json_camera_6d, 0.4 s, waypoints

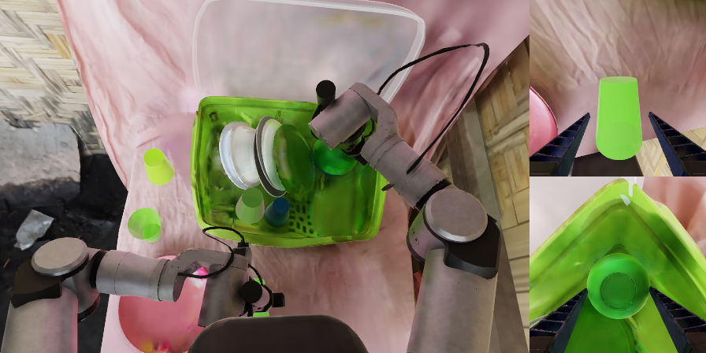R 199 -84 937, 21 4 98, 73 65 -19, 99. L -27 304 854, 15 36 92, 99 -9 -12, 95. Camera 945, 10 -37 -92
{"right": {"position": [0.199, -0.084, 0.937], "rotation": [0.644, -0.758, -0.108, 0.735, 0.651, -0.190], "gripper": 0.099}, "left": {"position": [-0.027, 0.304, 0.854], "rotation": [-0.040, -0.927, 0.373, 0.988, -0.092, -0.123], "gripper": 0.095}}

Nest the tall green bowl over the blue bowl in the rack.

{"right": {"position": [0.201, -0.082, 0.941], "rotation": [0.640, -0.761, -0.106, 0.736, 0.647, -0.200], "gripper": 0.103}, "left": {"position": [-0.025, 0.307, 0.858], "rotation": [-0.038, -0.925, 0.377, 0.988, -0.090, -0.122], "gripper": 0.050}}
